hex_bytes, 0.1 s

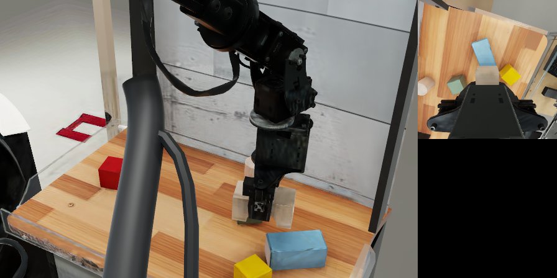R 56 354 435, -1 100 0, -23 0 -97, 29. Camera 436, 0 54 84, 100 0 0

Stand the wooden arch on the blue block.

85680381F80780671FAEE
